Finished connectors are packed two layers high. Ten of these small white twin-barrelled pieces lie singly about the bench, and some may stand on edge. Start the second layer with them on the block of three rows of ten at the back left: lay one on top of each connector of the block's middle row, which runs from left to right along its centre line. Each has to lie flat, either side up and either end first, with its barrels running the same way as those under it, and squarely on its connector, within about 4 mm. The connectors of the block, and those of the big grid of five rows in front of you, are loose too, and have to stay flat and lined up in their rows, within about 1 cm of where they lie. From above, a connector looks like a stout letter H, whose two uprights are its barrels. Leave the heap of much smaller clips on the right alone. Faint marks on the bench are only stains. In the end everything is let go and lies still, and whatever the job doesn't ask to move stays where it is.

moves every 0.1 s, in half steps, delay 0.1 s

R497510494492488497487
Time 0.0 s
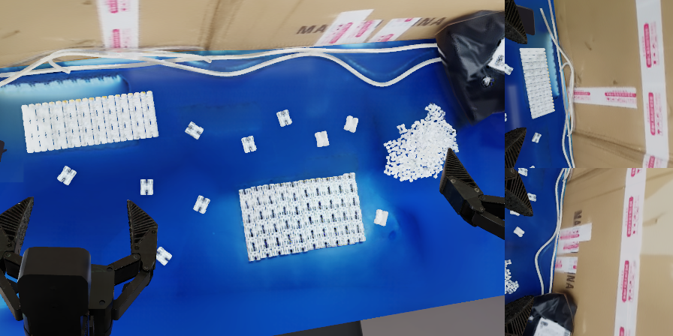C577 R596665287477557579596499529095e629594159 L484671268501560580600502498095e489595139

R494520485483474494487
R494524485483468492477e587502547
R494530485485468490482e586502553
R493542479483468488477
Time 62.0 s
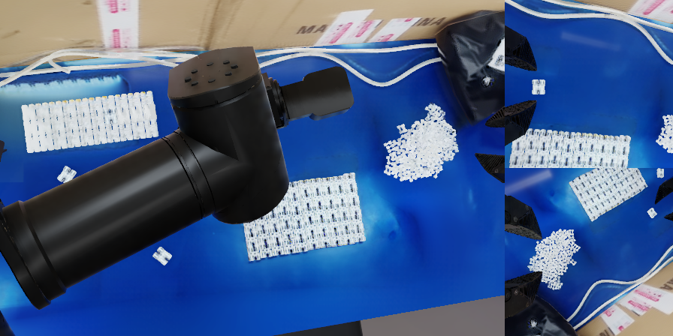C577 R610684285469594514539500592044e669592212 L536710288525597507526501404039e466616236

L506506497
L504502499
hold
hold
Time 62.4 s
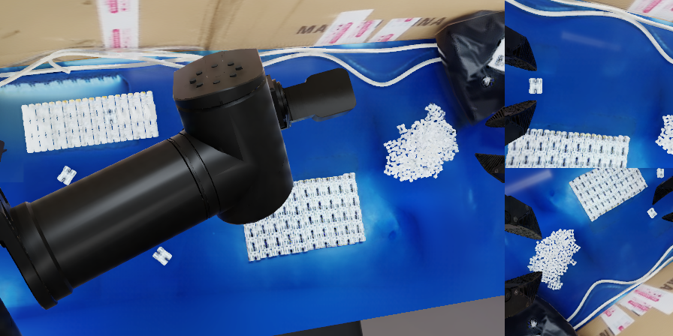C577 R610684285469594514539500592044e669592212 L537711288525597507527500404039e467617236

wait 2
L502508500
L502514500
L501516496
L501512496
L501514496
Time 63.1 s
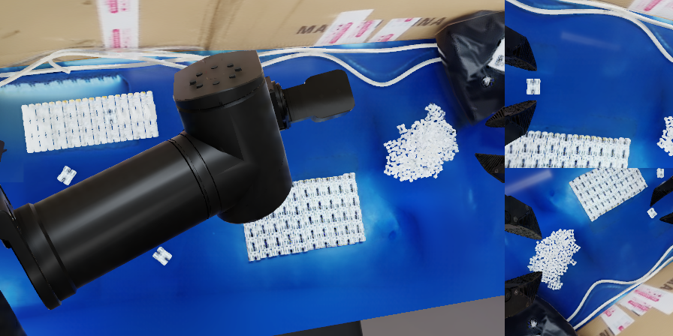C577 R610684285469594514539500592044e669592212 L537713288525597507527501404039e468617236

L502514498
L501510496
L500504498
L500502500500500500473
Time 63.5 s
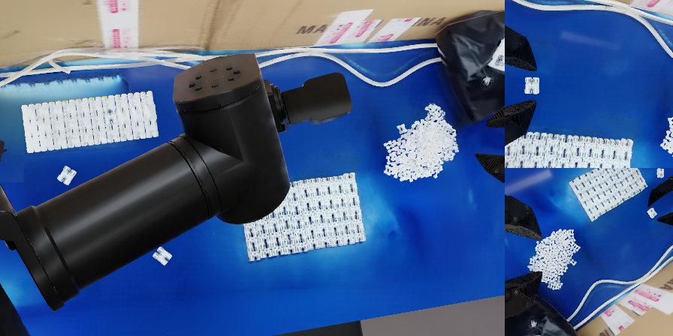C577 R610684285469594514539500592044e669592212 L538715288525597507527500404039e468618236

L500502498500500500473
L502500498500500500480
L502500498500500500492
L500500498498500500494
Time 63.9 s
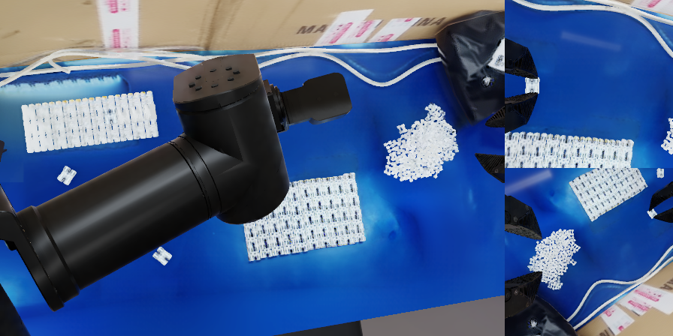C577 R610684285469594514539500592044e669592212 L537715288525597507527501404019e468618236

L500500500500500500494
L500500500500500500494
L500500500500500500504
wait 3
L500482500
L500464500
L481450506
L460446511500504500500
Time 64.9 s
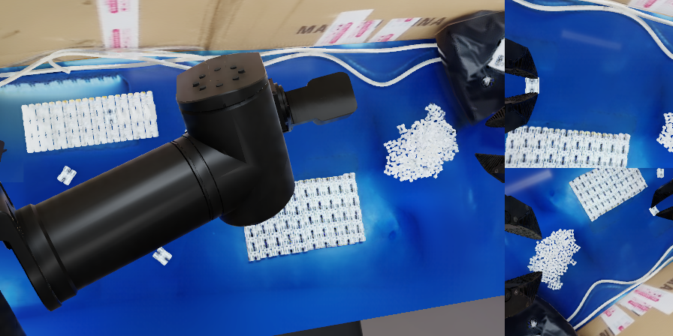C577 R610684285469594514539500592044e669592212 L537711287525597506526500404019e466616236

L439458516
L431470519504504501500
L432480513
L430484513502502500500
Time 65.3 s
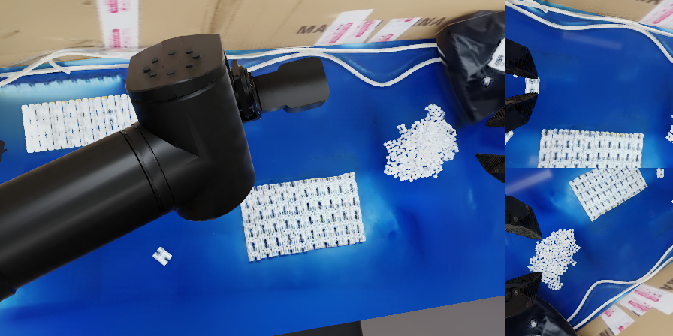C577 R610684285469594514539500592044e669592212 L526704289525597506524500403019e456611236

L430488513
L428492515500502500500
L430494515
L423498516502502502500
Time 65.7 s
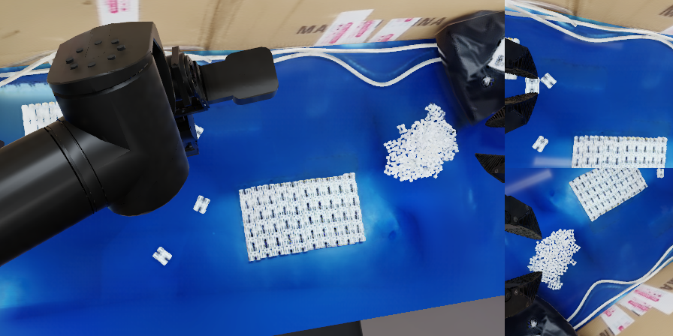C577 R610684285469594514539500592044e669592212 L512702290526597505522499402019e447606233

L426500515
L426504515502502500500
L424508514500504500500
L422508512
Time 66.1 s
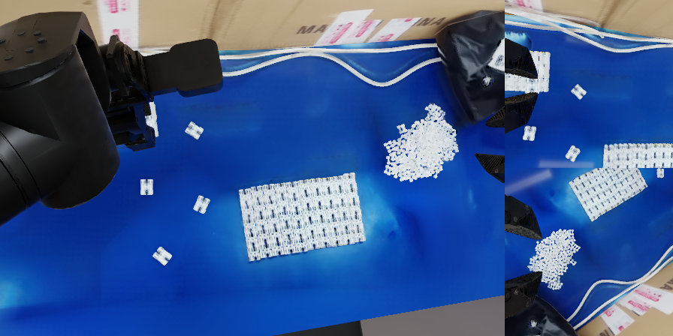C577 R610684285469594514539500592044e669592212 L499703292526596505519500402019e440601230

L438516514
L452524510502502502500
L461522507
L467520502
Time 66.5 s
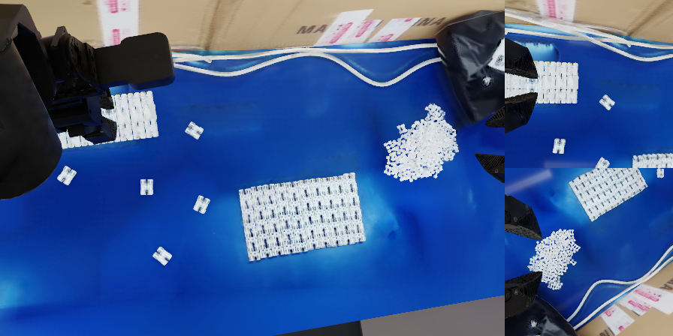C577 R610684285469594514539500592044e669592212 L488706294525597505517500402019e437598228

L472516500e501506490
L478514499500502500500
L492512501
L498514504
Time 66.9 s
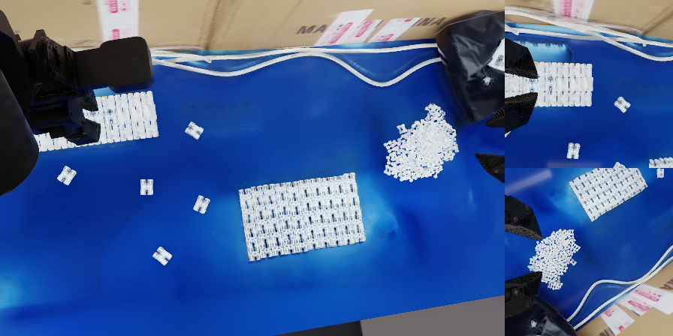C577 R610684285469594514539500592044e669592212 L483709294525597504517500401019e437599227

L504514502
L502510500
L506508501
L508508501
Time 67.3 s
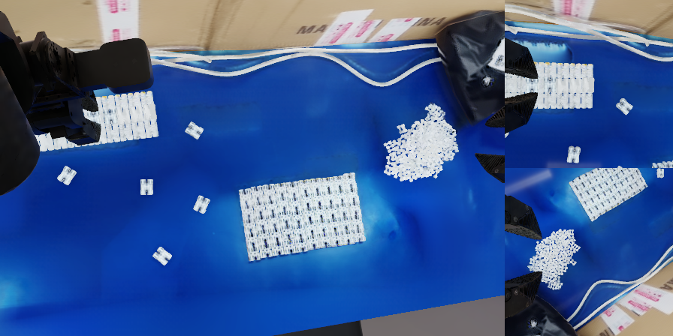C577 R610684285469594514539500592044e669592212 L483711295525597505517500401019e438600228

L506506501
hold
hold
hold
